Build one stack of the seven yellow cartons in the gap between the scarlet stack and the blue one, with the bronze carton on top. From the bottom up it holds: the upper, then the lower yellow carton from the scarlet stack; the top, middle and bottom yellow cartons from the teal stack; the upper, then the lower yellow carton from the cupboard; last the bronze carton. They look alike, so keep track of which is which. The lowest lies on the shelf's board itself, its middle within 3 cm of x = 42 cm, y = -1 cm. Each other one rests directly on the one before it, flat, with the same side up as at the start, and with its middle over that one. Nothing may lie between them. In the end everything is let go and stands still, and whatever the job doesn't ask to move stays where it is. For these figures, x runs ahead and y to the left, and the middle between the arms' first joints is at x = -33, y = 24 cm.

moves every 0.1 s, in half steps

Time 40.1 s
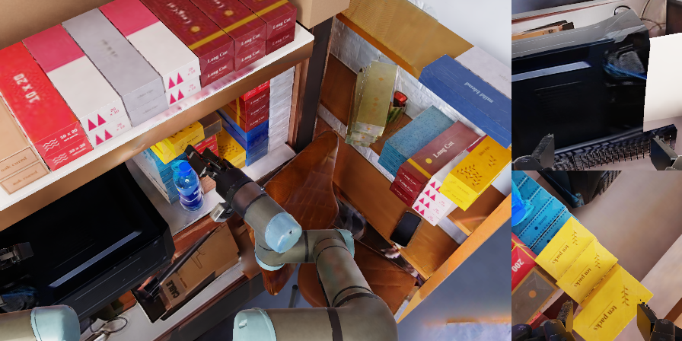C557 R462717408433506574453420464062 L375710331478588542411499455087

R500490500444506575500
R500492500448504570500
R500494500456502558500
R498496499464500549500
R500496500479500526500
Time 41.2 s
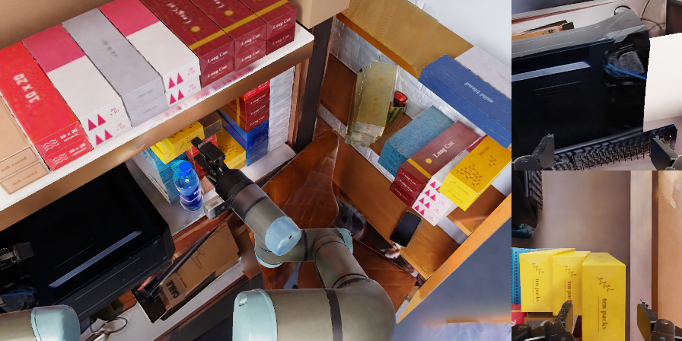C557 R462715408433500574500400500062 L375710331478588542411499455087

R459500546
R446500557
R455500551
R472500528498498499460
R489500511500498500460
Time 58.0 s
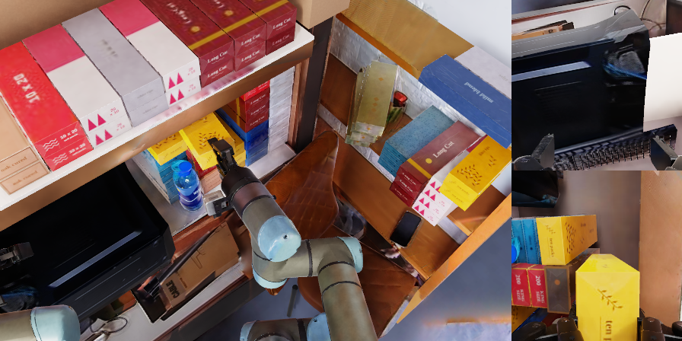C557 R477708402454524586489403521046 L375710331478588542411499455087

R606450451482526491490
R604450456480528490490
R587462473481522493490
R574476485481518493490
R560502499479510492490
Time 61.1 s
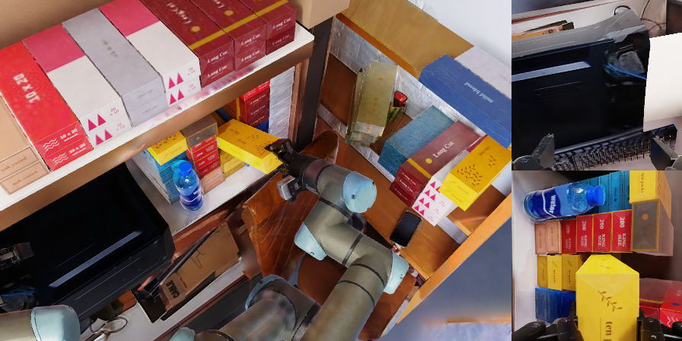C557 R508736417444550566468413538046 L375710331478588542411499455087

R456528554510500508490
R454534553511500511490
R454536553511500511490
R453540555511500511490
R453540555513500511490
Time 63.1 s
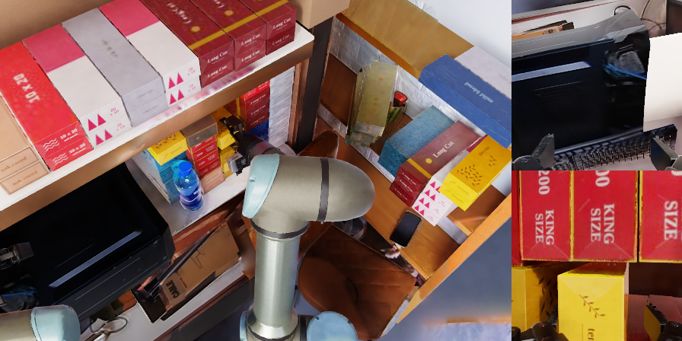C557 R474763460440535572478406527074 L375710331478588542411499455087

R492522503465498469500
R506514489478500479500
R518504475491500490500
R530500460
R535500458498500499500
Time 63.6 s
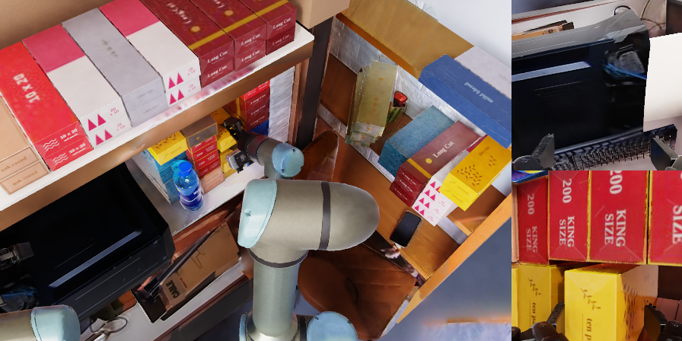C557 R477766456445551566467414539074 L375710331478588542411499455087

R524500471
R511498489
hold
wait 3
R501490468503506503507
R504480438503510508507
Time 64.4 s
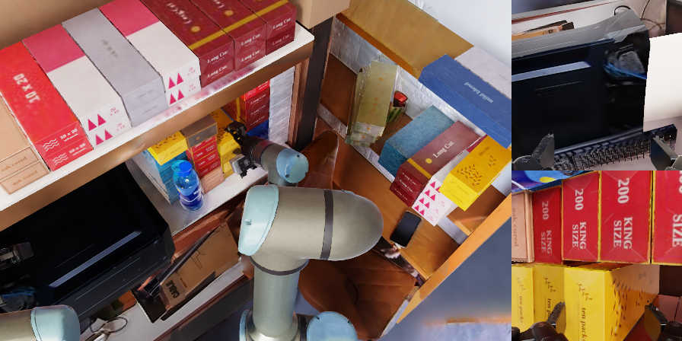C557 R479765452445551566467414540074 L375710331478588542411499455087

R489462400508512512506
R472452387512510513500
R441434386518504513500
R423424394521498512500
R408412403525490514500
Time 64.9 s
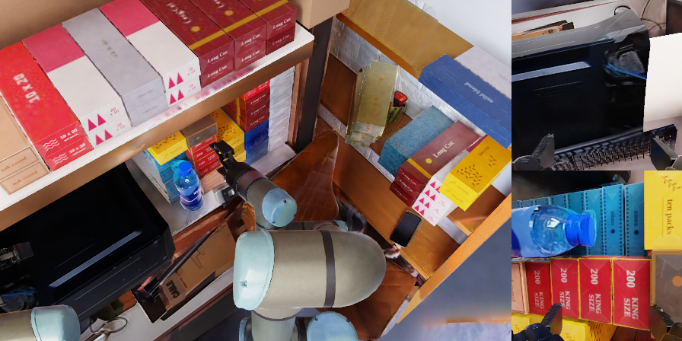C557 R468751426444536574479407529080 L375710331478588542411499455087

R408410405524488516500
R424424424520490514500
R442442439515492512500
R473472470508496507500
R488488487
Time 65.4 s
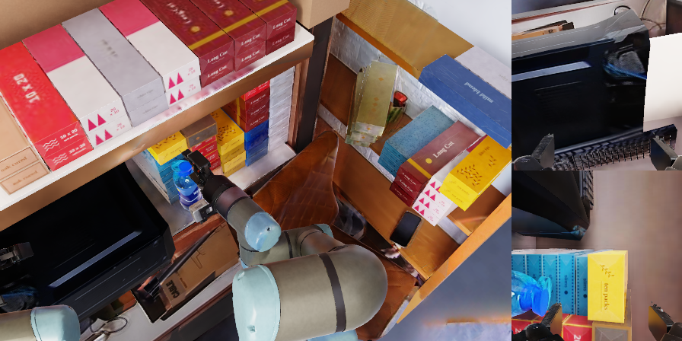C557 R454737412436520574487402515080 L375710331478588542411499455087

hold
hold
hold
hold
R482504513505502504486
R465508525510502508486
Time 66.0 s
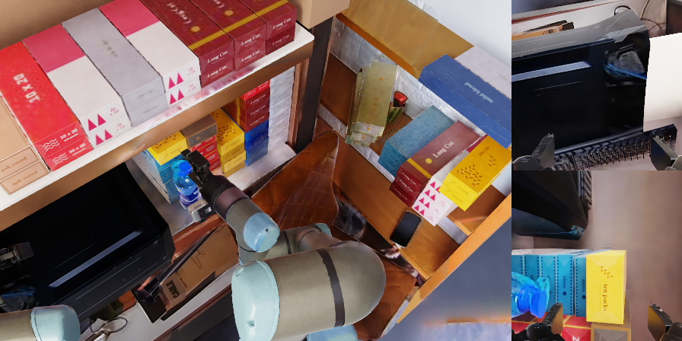C557 R453737413436518575488402514073 L375710331478588542411499455087

R448510540513502511487
R447508544515500512500
R449506549511500511500
R453504551506500507500
R462500543503500503500
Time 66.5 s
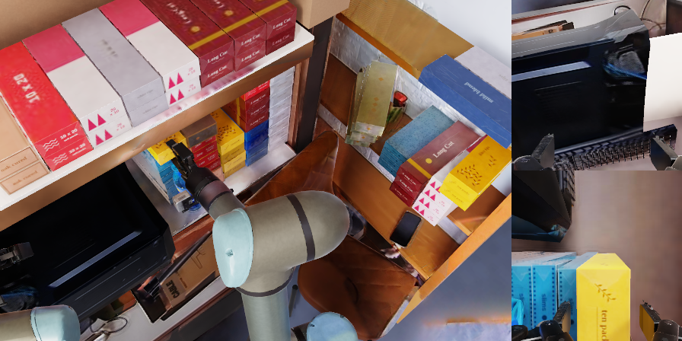C557 R442738423436507576496400506066 L375710331478588542411499455087

R469500535504500501500
R484500520503500503460
R495500509503500503460
R501500498503500503460
R501498498506500502460
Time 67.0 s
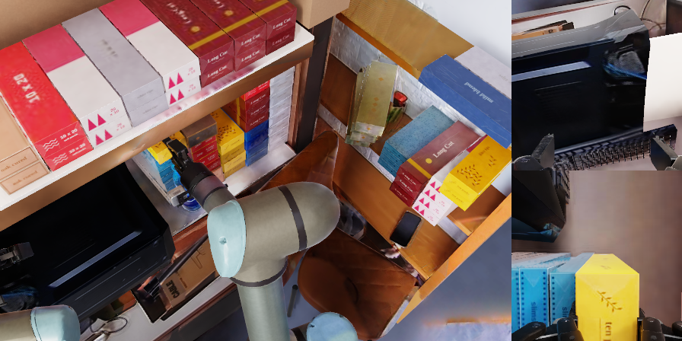C557 R438738427436504576498400503046 L375710331478588542411499455087

R503496497504500501460
R503496497502500501460
R507470492501500503460
R511446489
R514420486
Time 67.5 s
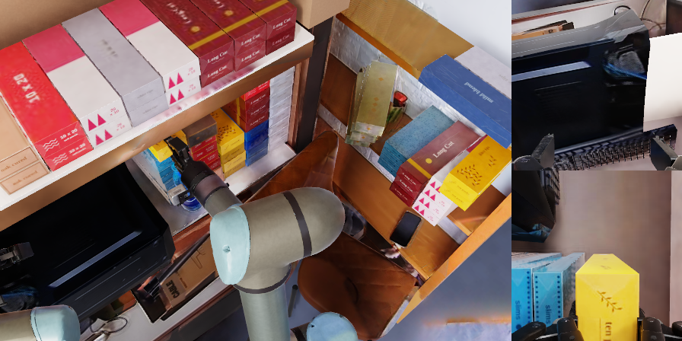C557 R440732425436502577499400501046 L375710331478588542411499455087

R514414486
R508440490
R504472495
hold
hold
R519494488499502497490
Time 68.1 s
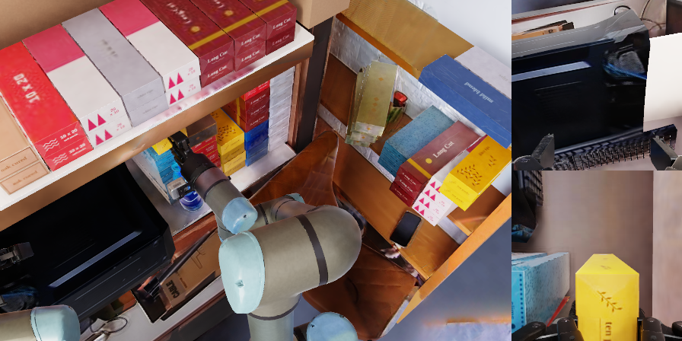C557 R441723424436502577499400502046 L375710331478588542411499455087

R539488476497502497490
R569476458494506493490
R586468449492508493490
R600458440488512491490
R604454441486512491490
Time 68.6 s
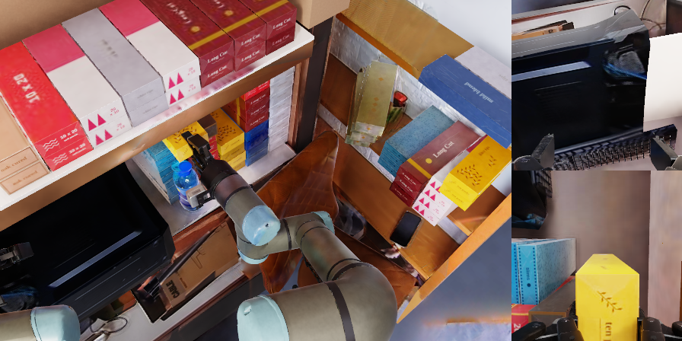C557 R459717413441511580494401509046 L375710331478588542411499455087

R608448441485514488490
R610448441483516487490
R607448444482520487490
R601450448481522488490
R595446457481522488490
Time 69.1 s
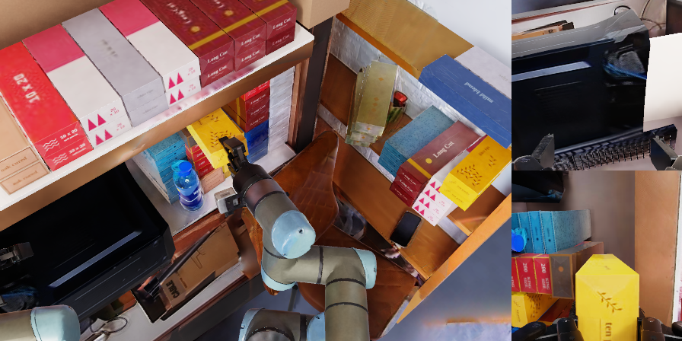C557 R483705401455529585487404525046 L375710331478588542411499455087

R596444462479522488490
R587452473478520490490
R580462481478518490490
R568486496479510492490
R565500503480504490490
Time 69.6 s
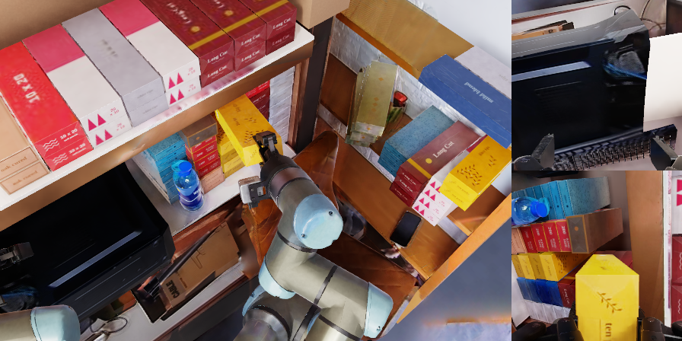C557 R502698396469547583484412544046 L375710331478588542411499455087

R561532515484492492490
R561552519484482492490
R556572521493474497490
R550578519498470499490
R546582515507468503490
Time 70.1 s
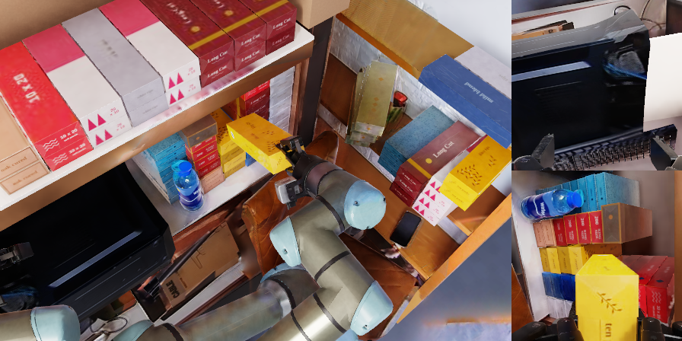C557 R515712400458554573473416547046 L375710331478588542411499455087

R545586511511466506490
R536570505512474509490
R529554502510482508490
R515526501505492504490
R506510500
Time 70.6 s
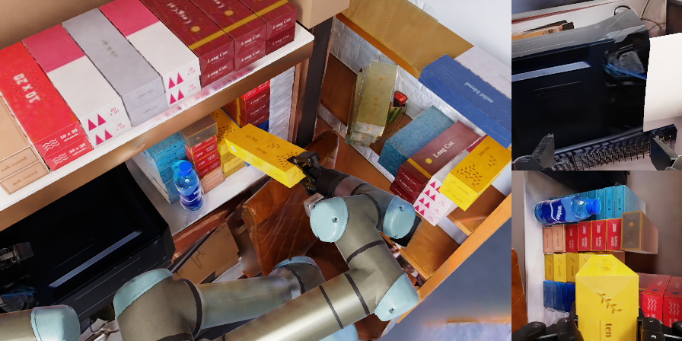C557 R521725401444547568470412537046 L375710331478588542411499455087

hold
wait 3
R495502507
R488504515
R478508524
R472508528
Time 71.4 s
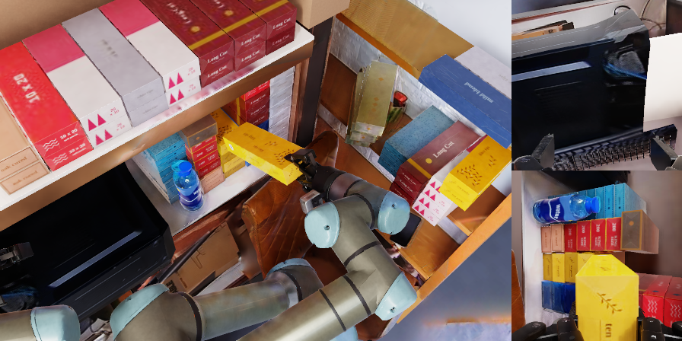C557 R519725404444548568470412537046 L375710331478588542411499455087

R471506532
R471504532
R469502535
R466504538
R461508545
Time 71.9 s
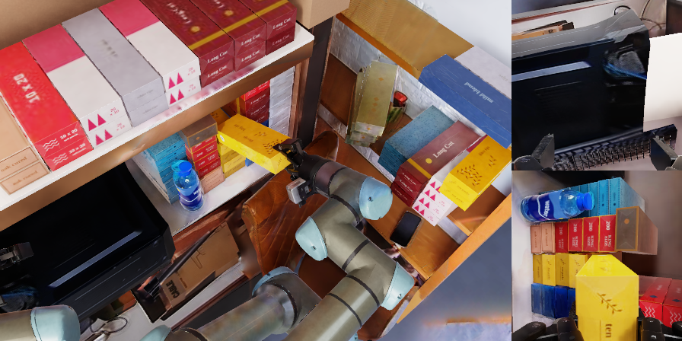C557 R512726412444547568470412536046 L375710331478588542411499455087

R460512549501500503490
R457518552505500504490
R456522554506500507490
R453526557508500507490
R452528559507500509490
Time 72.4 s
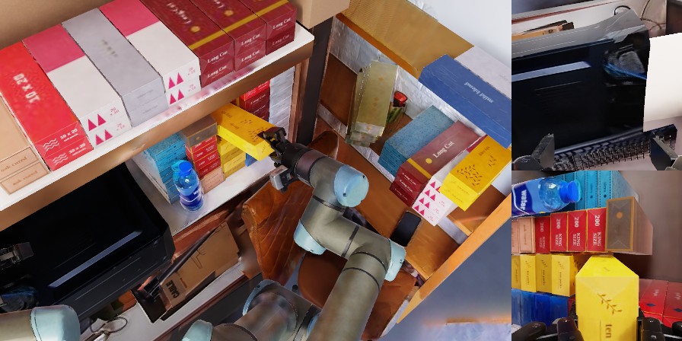C557 R502730425443542570473409532046 L375710331478588542411499455087

R451532561509500510490
R448536564509500510490
R445538565511500511490
R445538567511498511490
R443544570515500512490
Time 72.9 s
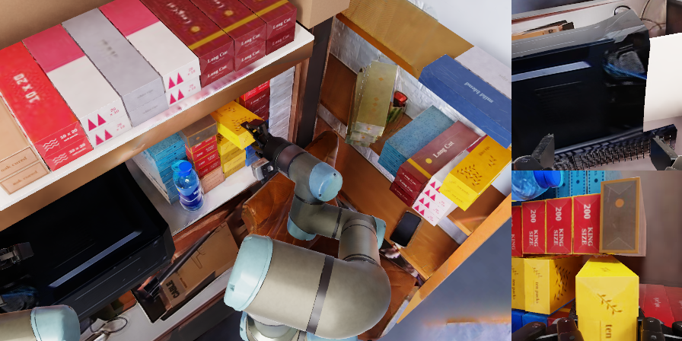C557 R490738440439531573480405523046 L375710331478588542411499455087

R440550573515500512490
R438558573516500515490
R439558571516500515490
R450550558513500511490
R460536545510502508490
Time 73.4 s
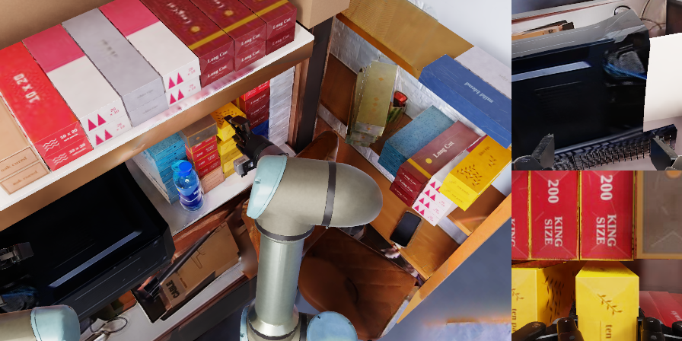C557 R477750455437515576490401512046 L375710331478588542411499455087

R477512526503500503528
R484498515498500499528
R493488508491498495528
R493488506488498491520
R493500506477500481508
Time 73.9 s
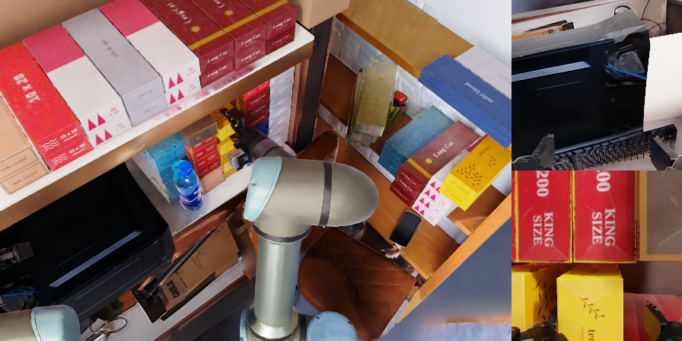C557 R474750459437519575488402515074 L375710331478588542411499455087

R492514505468500473500
R492522505463500467500
R496524505465500469500
R506514489479500481500
R517504477490500492500
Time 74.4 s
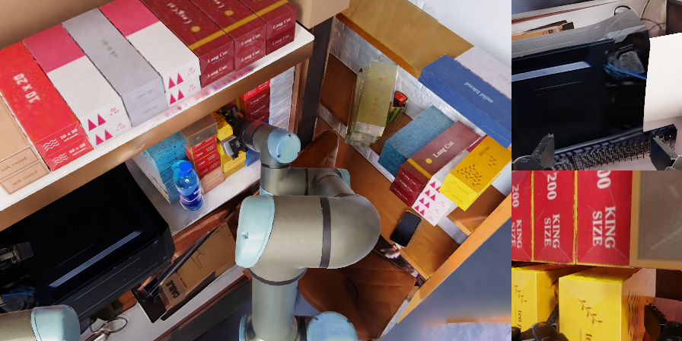C557 R474754459445550567468414539074 L375710331478588542411499455087

R531500463
R535500458
R524502471
R509500488
hold
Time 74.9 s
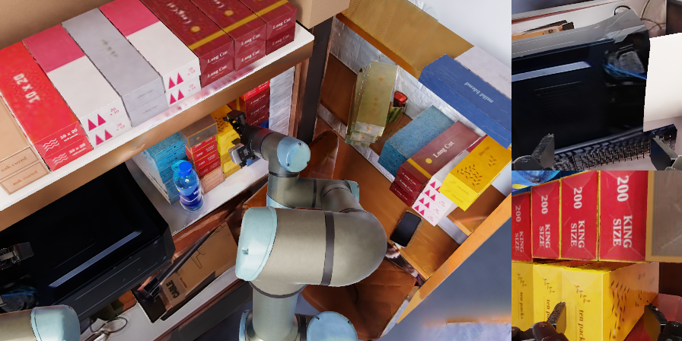C557 R479753453445551566468414539074 L375710331478588542411499455087

hold
R531502492507502492507
R561500487514504486507
R610498475524510477506
R633498471530512473500
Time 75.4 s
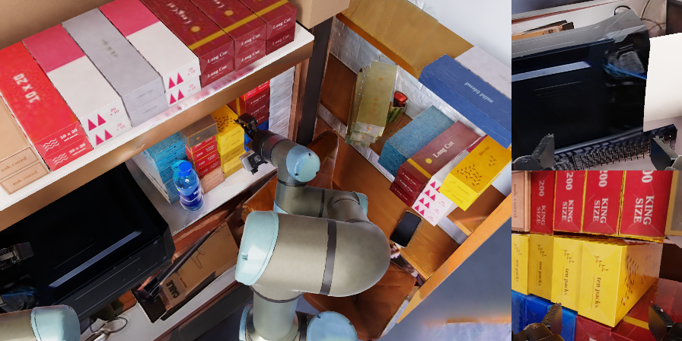C557 R492753450453549573460414532080 L375710331478588542411499455087

R652498466532516467507
R650498465531518465507
R651496463527520463507
R651496463525522462500
R652494461521522461500
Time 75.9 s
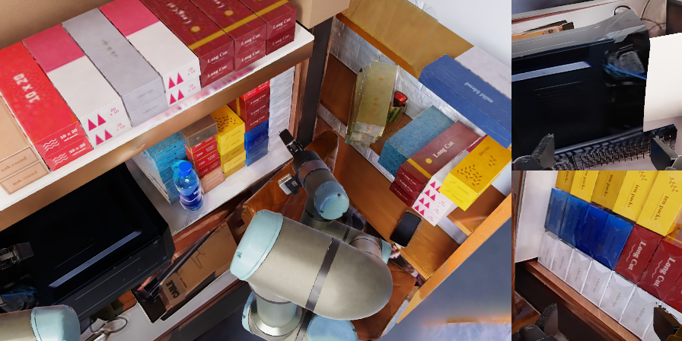C557 R524753442475541588442421521087 L375710331478588542411499455087

R650496461519524460500
R651496457516526459500
R648496454513528460500
R648494449507528458500
R646492448505528459500
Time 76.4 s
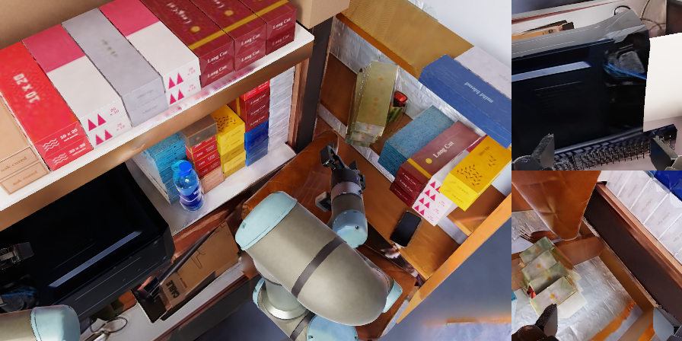C557 R558751432507533594424441526087 L375710331478588542411499455087

R645492444503528458500
R644492441502530460500
R642492436498530461500
R641492434495530462500
R639492427491528462500
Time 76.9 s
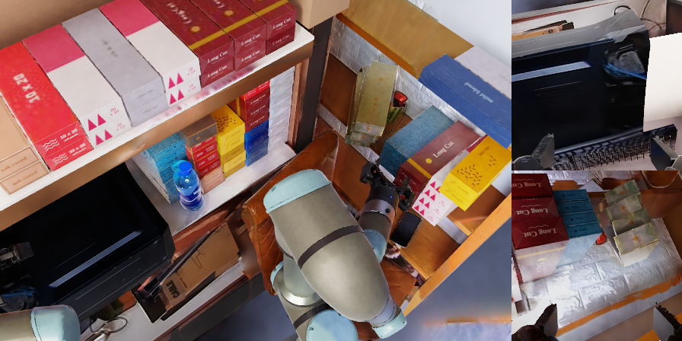C557 R595749417541525588417470547087 L375710331478588542411499455087

R636492423490528464500
R632492417488528463500
R627492413488530465500
R601494425487524472500
R578494440491518479500
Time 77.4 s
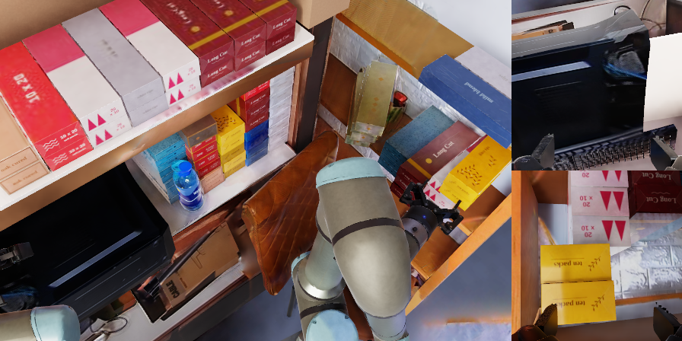C557 R623747399564518574425497566087 L375710331478588542411499455087

R539498470495508490500
R515500489
hold
hold
hold
R513504511500498500500
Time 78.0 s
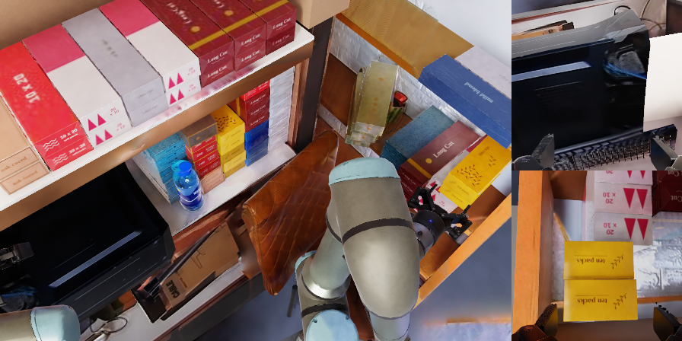C557 R626747397567517572426500568087 L375710331478588542411499455087

R528508521500494500500
R539510532500494500500
R539508532500494500500
R530504528
R524502520
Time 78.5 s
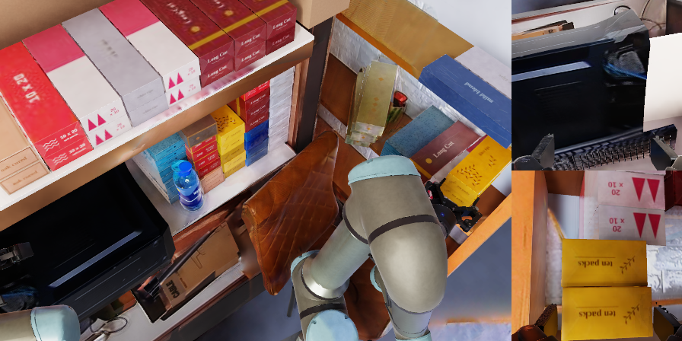C557 R634748403564517575424500565087 L375710331478588542411499455087

R508502514499502502500
R498502510
R495500509500508500500
R497500507500514500500
R500500506500518500500
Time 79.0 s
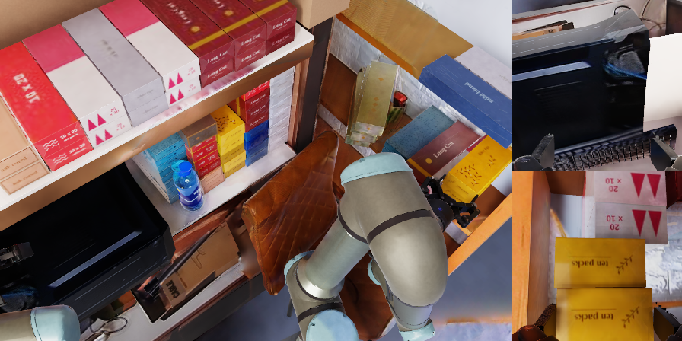C557 R634748405569517571428500570087 L375710331478588542411499455087

R502500507500516500500
R507500511500512500500
R510500514500510500500
R507502511
R504502506
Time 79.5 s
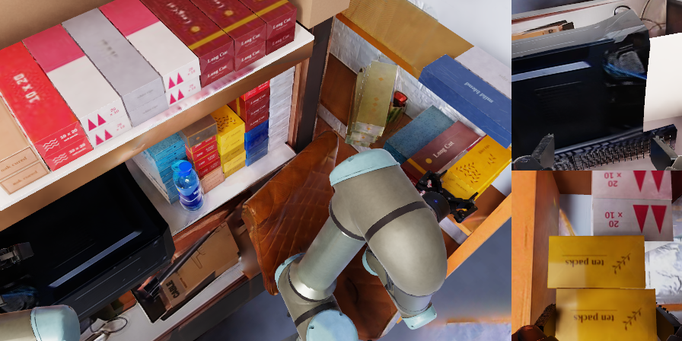C557 R635748407574517565434500575088 L375710331478588542411499455087

R502502501500500500487
R500500500500500500487
R480500490500502500488
R462500481500504500490
R448500474500504500490
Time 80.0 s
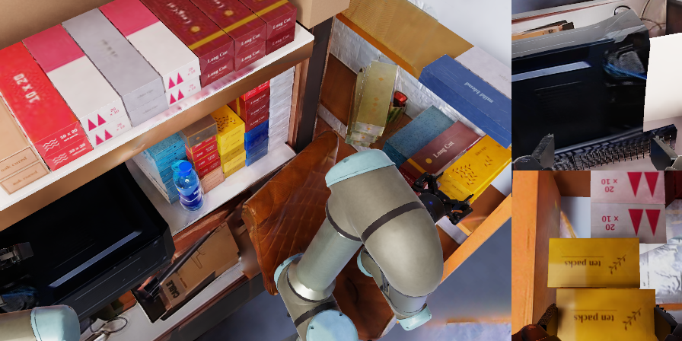C557 R631748405575517563435501576084 L375710331478588542411499455087

R450498474500504500490
R468500483500502500514
R486500492
R492514493499500504500
R487528489495500509500
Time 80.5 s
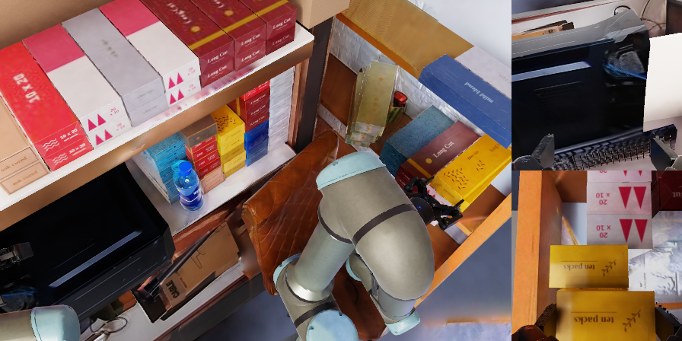C557 R626749402576518563436500577088 L375710331478588542411499455087

R480538484491500512500
R479536481490500509500
R476516480511506521486
R477498481531512531486
R480482484556520549488
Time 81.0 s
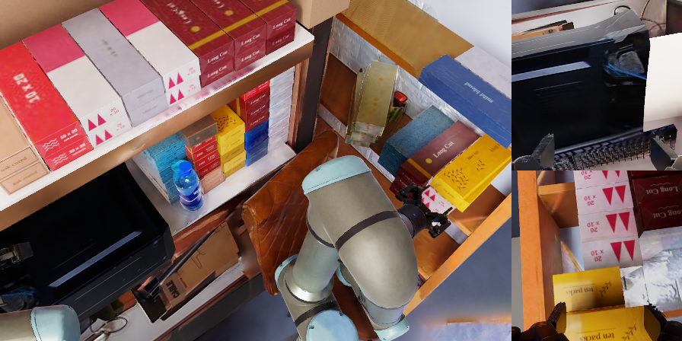C557 R621754398574526561440487579073 L375710331478588542411499455087

R484484485567524555500
R490482492572526559488
R497486497569524556488
R503486499569524554489
R503488499574524554500
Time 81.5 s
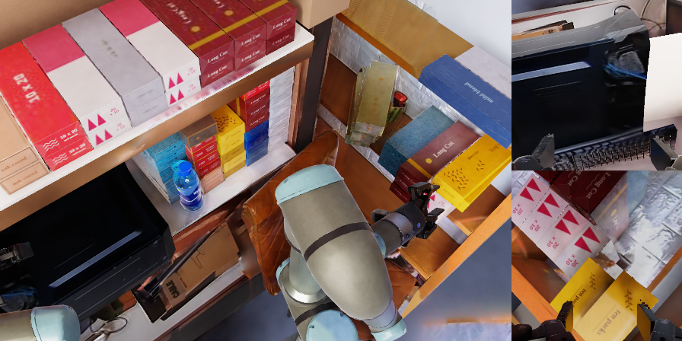C557 R619750396574526562478422559062 L375710331478588542411499455087

R500488500573524551500
R500490500570522548500
R500492500557516541500
R500494500549512534500
R500498500527506519500
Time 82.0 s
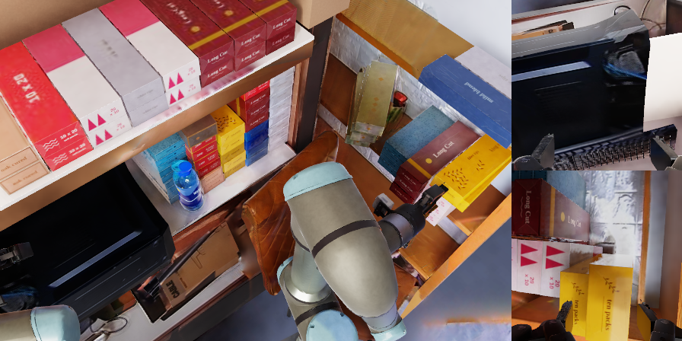C557 R619748397575521562514402516062 L375710331478588542411499455087

R500500500512504507500
hold
hold
hold
hold
R526498521503500497506
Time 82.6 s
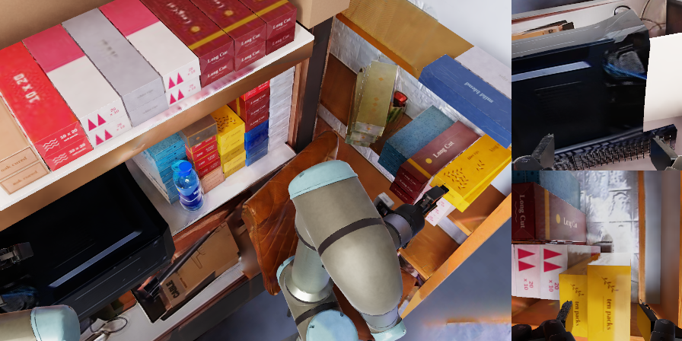C557 R619749396576521562516402513062 L375710331478588542411499455087

R554498544505500491506
R566498553508500490505
R557498547508500490500
R533494525507500494460
R513492511504500495460
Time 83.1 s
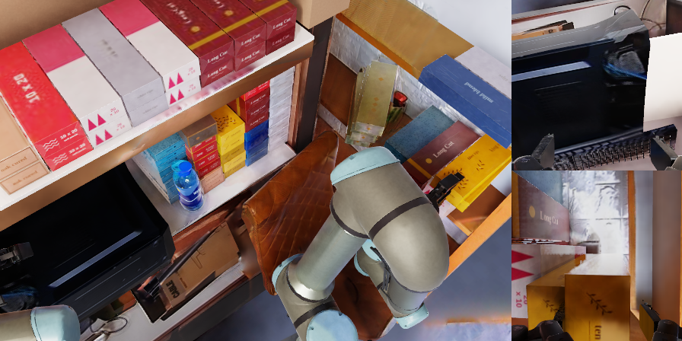C557 R631748406577512563509401508066 L375710331478588542411499455087

R497486497503500497460
R495480496504500495460
R495478496503500497460
R493478495501500498460
R486476486500500500460
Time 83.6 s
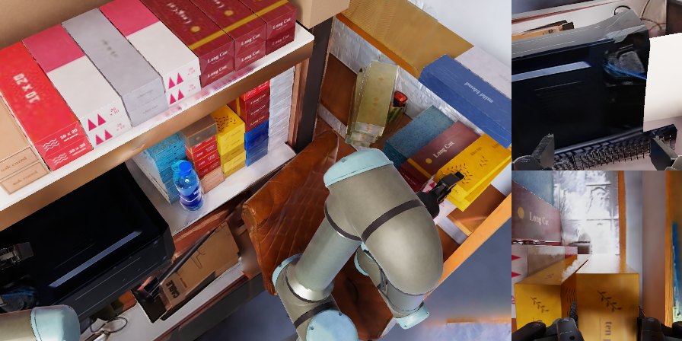C557 R629743405577509563507400506046 L375710331478588542411499455087

R476474478
R483482483
R492492493
hold
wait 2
R485490505497494501490
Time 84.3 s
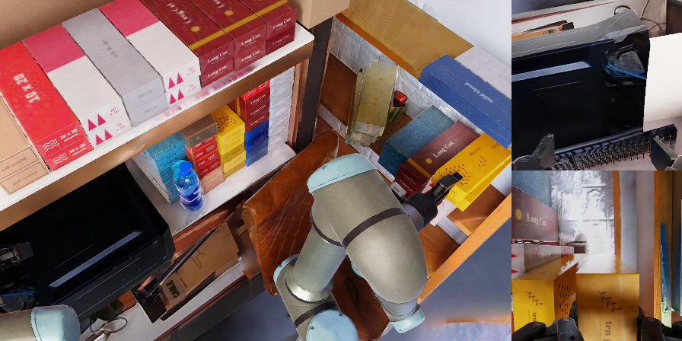C557 R627740403577509563507400506046 L375710331478588542411499455087

R472482513496488505490
R447466522493478508490
R434462526489474511490
R421458528485468511490
R417462526484468513490
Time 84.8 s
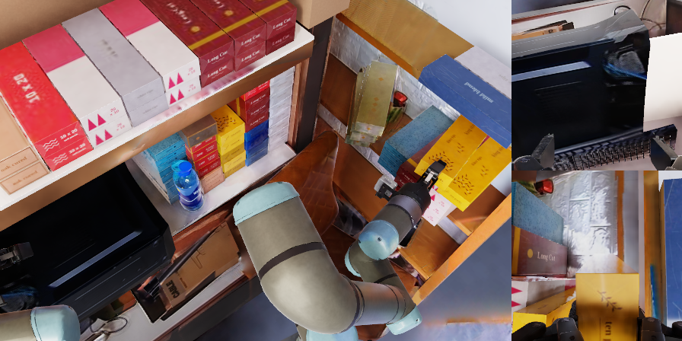C557 R615734408564519574513402515046 L375710331478588542411499455087

R416466524482466513490
R412470522481464512490
R414476517479464509490
R411476513479462509490
R413478510482462508490
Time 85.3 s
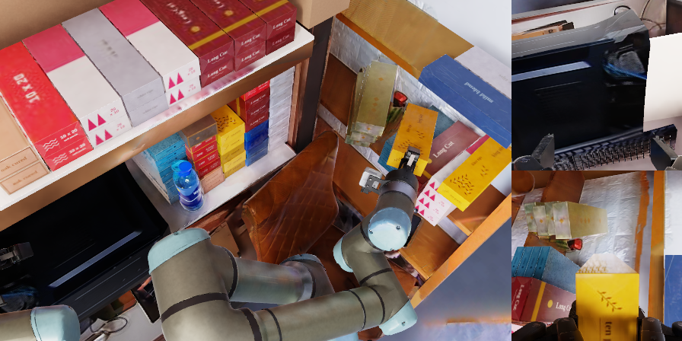C557 R593728412535539585515408536046 L375710331478588542411499455087

R412476507483462506490
R412480501484462503490
R411480498484460503490
R410480494487460501490
R410480494489460500490
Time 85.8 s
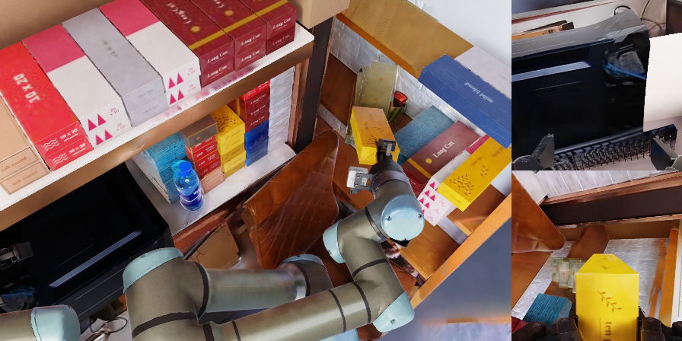C557 R574724413509550586506413550046 L375710331478588542411499455087

R410480489494460500490
R410482489496458499490
R409480485498458499490
R410482483498458499490
R409482480502460501490
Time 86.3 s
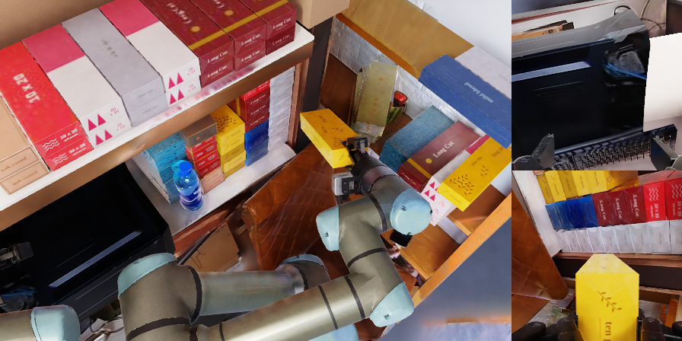C557 R551720409478553582487415552046 L375710331478588542411499455087

R410484479504460500490
R410484477508462501490
R411482475507462503490
R412482473511464506490
R413484471512464507490
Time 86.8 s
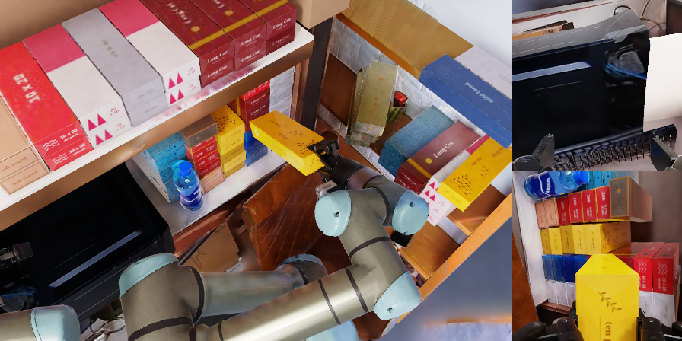C557 R531716403453548574475412540046 L375710331478588542411499455087

R430486476512472507490
R448490480509478505490
R474494490503488503490
R489498496
hold
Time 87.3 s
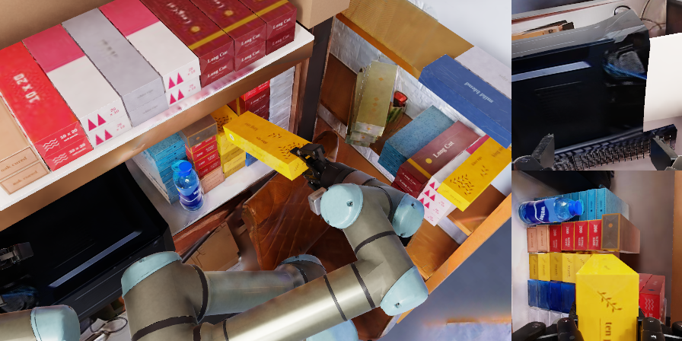C557 R522715400442542570473409533046 L375710331478588542411499455087

hold
hold
R491502507
R486504514496500499490
R476508523
R474508529495500496490
